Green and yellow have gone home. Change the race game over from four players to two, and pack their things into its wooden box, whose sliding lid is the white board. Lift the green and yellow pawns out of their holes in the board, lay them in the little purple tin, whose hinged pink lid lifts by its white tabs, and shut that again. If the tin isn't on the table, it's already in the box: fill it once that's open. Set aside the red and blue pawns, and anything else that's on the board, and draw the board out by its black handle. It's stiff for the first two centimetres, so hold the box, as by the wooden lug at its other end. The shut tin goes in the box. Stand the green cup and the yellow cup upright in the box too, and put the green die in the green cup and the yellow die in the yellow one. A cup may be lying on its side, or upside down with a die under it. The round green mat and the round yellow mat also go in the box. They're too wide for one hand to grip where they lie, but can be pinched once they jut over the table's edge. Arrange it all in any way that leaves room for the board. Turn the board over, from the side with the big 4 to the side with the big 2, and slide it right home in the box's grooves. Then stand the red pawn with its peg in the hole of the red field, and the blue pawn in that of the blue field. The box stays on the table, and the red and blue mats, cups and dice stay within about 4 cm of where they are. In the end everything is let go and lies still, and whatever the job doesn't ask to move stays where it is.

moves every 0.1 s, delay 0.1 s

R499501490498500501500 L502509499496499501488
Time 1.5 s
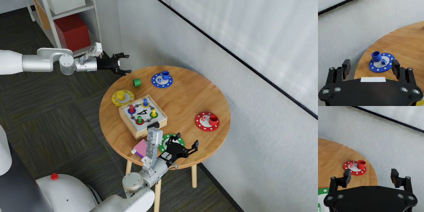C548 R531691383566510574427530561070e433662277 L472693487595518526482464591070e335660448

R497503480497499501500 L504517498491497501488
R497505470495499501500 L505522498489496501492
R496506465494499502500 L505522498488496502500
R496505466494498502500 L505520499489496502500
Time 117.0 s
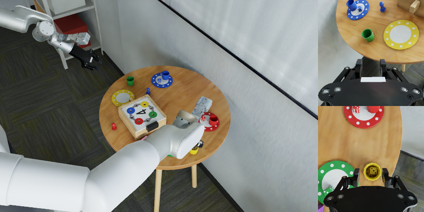C548 R539710393527588539416502554049e473624310 L439696483569572506523470593032e320615474

R496497503495490499511 L518504490498508504500
R492499503494486500500 L522510482497513506500
R496497503496490500500 L519506486498509503500
R496497503496489500500 L517508487497509504500
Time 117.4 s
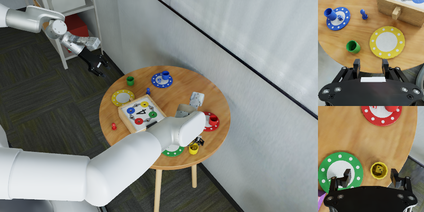C548 R536709394520591536408505538069e474620314 L447698477564576493539475589037e329621475

R494498503495485500500 L521512482496513506500
R496498504497489499500 L519507486498509503500
R496498503497489499500 L519507487498509503500
R493499502496485501500 L522512481496513505500
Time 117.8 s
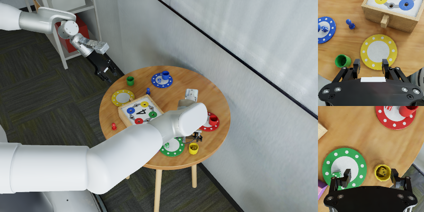C548 R533709396514593534402507521069e474617318 L454701470558580481553481583037e340626475

R495498503497490500500 L519508485497509503500
R498498502497493499500 L517508488497509503500
R496499502497492500500 L520511483495513504500
R497499502499494500500 L518508486497510503500
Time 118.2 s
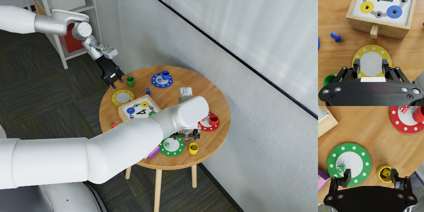C548 R531708397508594532400507505069e474615322 L462705463549581467567489573037e352629474

L515508490498507502500
L514508489497508502500
L514508488497508502500
L512506493498506502500
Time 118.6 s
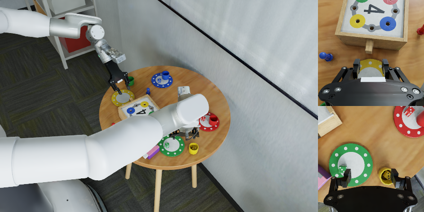C548 R530708397507595532400507502069e474615324 L469707457542580457577495564037e365631470

L506505496499504502500
L505504496499503501500
L505504496499503501500
L505504495499503501500
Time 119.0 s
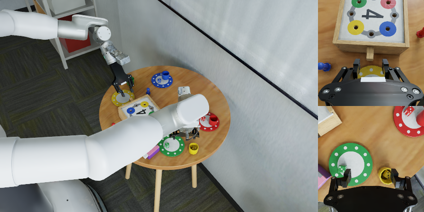C548 R530708397507595532400507502069e474615324 L472709454538579452581497559037e373632467

L505504496499503501500
L504504496499503501500
L505504496499503501500
L503504497
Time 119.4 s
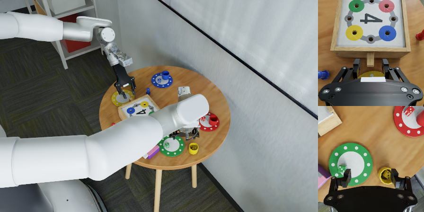C548 R530708397507595532400507502069e474615324 L474710452535579449583499555037e378632464

L501503499
hold
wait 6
R490497506498495500500 L502508497
R480494511496489500500 L503516495
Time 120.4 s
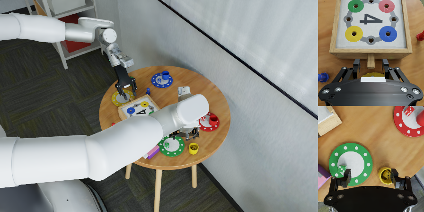C548 R530708397507595531400507500069e474614324 L475711452534579449584499555037e381633463

R472492517496484501500 L503519494
R469492519496483501500 L501519495
R479494513497489500500 L501512497
R478497513497488500500 L500506499500500501462
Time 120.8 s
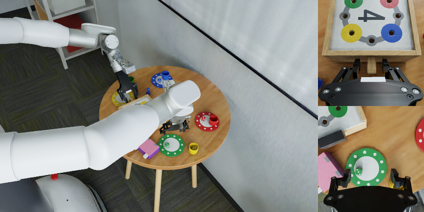C548 R519705402500596526402505480069e473611328 L476717450534579449584499554037e384634459

R472500515496484501500 L499502500500500500462
R477500514498488501500 L499501500500500500475
R480503513498489501500 L500500500500500500487
R478505512498487501500 L500500500500500500487
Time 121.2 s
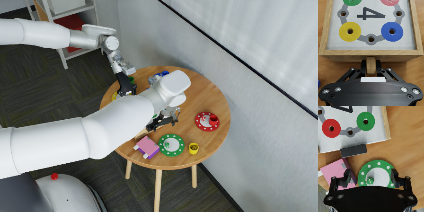C548 R510705407494597522407503462069e472610333 L476718450534579449584500554014e385635458

R477505514498489501500 L500500499500500500487
R484510508498492501500
R488513507499494501500 Le502495502
R489514506499495501500 Le502494502
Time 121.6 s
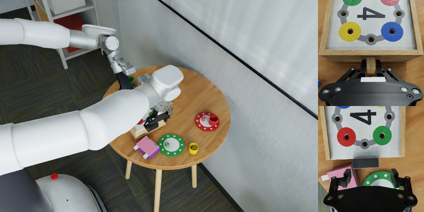C548 R503707412490598518414501449069e470611338 L476718449534579449584500555014e385635458

R492510504499497500500
R495509502
R498509501
R498510501
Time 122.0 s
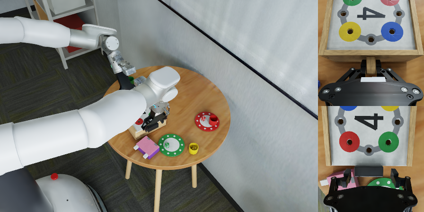C548 R501711413489598517416500446069e468614341 L476718449533579449584499554014e385634459

R499510502
R498509502
R498509501
R499506501
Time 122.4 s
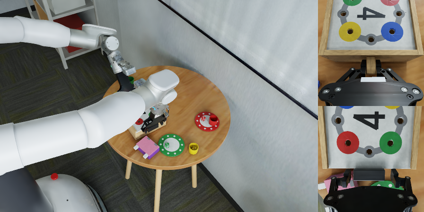C548 R500714413489598517416500446069e467616342 L476718449534579449584500554014e385633459

R499504501500500500460
R499502501500500500460
R499502501500500500460
R500501501501500500460
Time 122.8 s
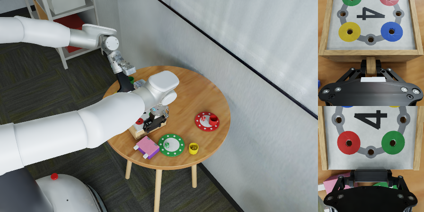C548 R500715413489598517416500446050e466617342 L476718449534579449584499554014e385633459

R500501501501500500460
R500501501500500500460
hold
hold
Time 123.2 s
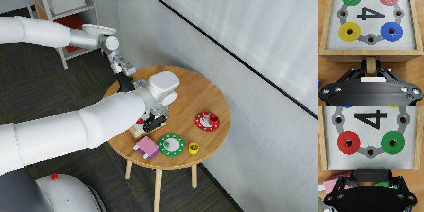C548 R500715413489598517416500446050e466617342 L476718449534579449584499554014e385633459

hold
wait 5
R504501494
R508501487
R514501479
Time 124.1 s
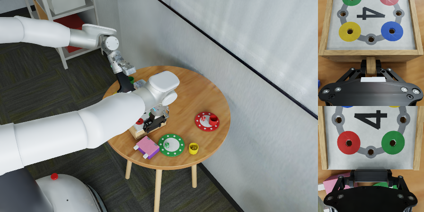C548 R500715413488598518416500445050e467617341 L476718449534579449584500554014e385633459

R519501473
R523501467 L500501502
R523501466 L500501502
R515501478
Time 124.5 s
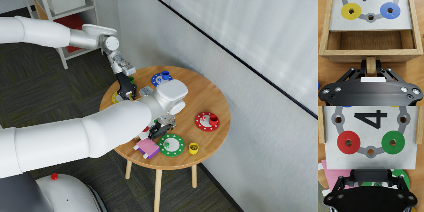C548 R507715403488598518416500445050e470615335 L476718449534579448584500554014e385633459

R515500479
R519500473
R516500478
R516500478
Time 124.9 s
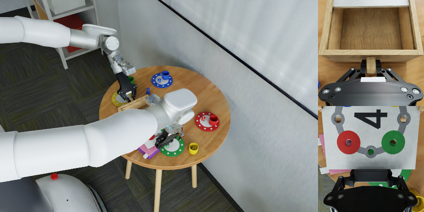C548 R513716394488598517416500445050e472615330 L476718449534579449584500554014e385633459

R518500475
R515500478
R512498483
R511497484
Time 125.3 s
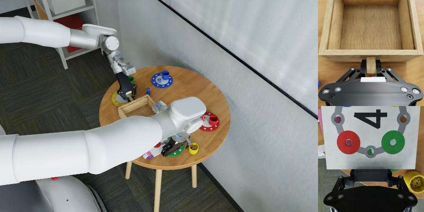C548 R518716385489598517416500445050e473615326 L476718449534579449584499554014e385633459

R512497482
R510496486
R506497493
R505488496
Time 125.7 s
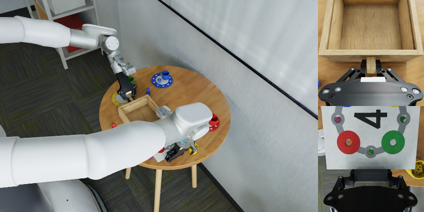C548 R522715379489598517416500446050e474614323 L476718449534579449584499554014e385633459

R504478496
R504483497
R502493500
hold
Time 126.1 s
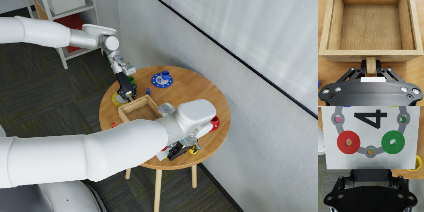C548 R523709378489598517416500446050e475611320 L476718449534579449584499554014e385633459

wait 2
L500499500500500500521
L500499500500500500521
L500500500500500500516
hold
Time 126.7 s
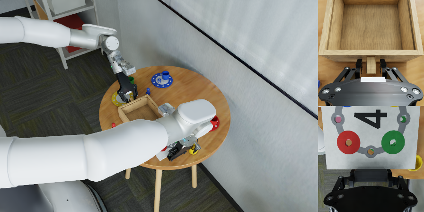C548 R523709378489598517416500446050e475611320 L476718449534579449584500554031e385633459

hold
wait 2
L498491503
L495481507
L495479517501495501489
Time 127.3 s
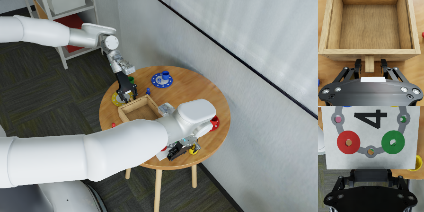C548 R523709378489598517416500446050e475611321 L475716450533579449584500554033e384633460

L497483523502490503489
L498492527503487504492
L499498528504485504500
L498502529504484505500
